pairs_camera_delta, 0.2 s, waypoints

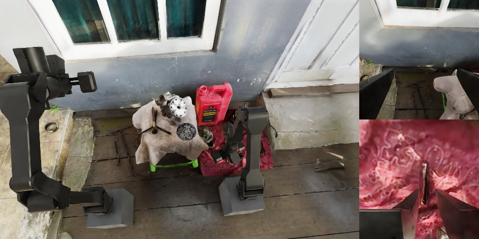R 264 210 1084, 2 55 84, -91 36 -21, 22. L -358 -130 638, -6 -33 94, 99 -11 3, 86. Camera 762, -2 -52 -85

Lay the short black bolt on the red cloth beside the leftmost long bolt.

R: position x=+1 y=+7 z=+14 rotation rx=+0.1 ry=+0.6 rz=+1.1 grip=-1 | L: position x=+0 y=+0 z=+0 rotation rx=+0.1 ry=-0.1 rz=+0.1
